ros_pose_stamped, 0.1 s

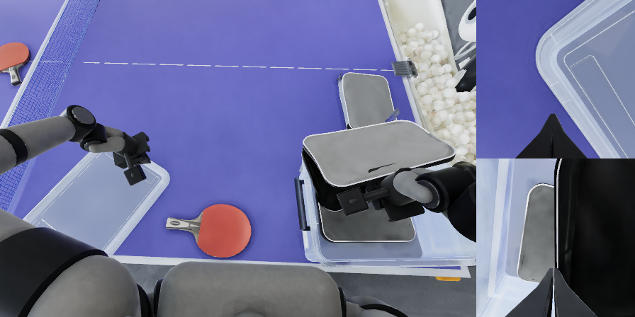R 206 -273 236, 1 0 -100, 96 29 1, 1. L 357 307 77, 6 -24 -97, -41 88 -24, 0. Camera 49 12 775, 42 2 -91, 4 -100 0
right_pose: {position: {x: 0.2056, y: -0.2725, z: 0.2363}, orientation: {x: 0.597, y: 0.802, z: 0.005, w: 0.005}}
right_gripper: {position: 0.0012}
left_pose: {position: {x: 0.3571, y: 0.3067, z: 0.0770}, orientation: {x: -0.209, y: 0.970, z: -0.125, w: 0.003}}
left_gripper: {position: 0.0000}

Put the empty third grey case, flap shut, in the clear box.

right_pose: {position: {x: 0.1815, y: -0.2983, z: 0.2345}, orientation: {x: 0.633, y: 0.774, z: 0.000, w: -0.001}}
right_gripper: {position: 0.0000}
left_pose: {position: {x: 0.3571, y: 0.3065, z: 0.0770}, orientation: {x: -0.209, y: 0.970, z: -0.125, w: 0.003}}
